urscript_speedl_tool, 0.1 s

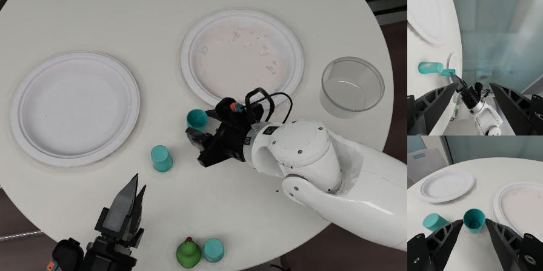R -8 684 302, -59 63 50, 69 7 72, 38. L -97 585 152, 34 0 94, 0 -100 0, 60. Camera 750, 0 93 37, 100 0 0

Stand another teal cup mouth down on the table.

speedl(in_tool([0.039, -0.039, -0.050, 0.19, 0.31, 0.63]), a=5) # right
rq_move(255) # right
speedl(in_tool([0.000, 0.000, 0.000, 0.00, 0.00, 0.00]), a=5) # left
rq_move(43) # left
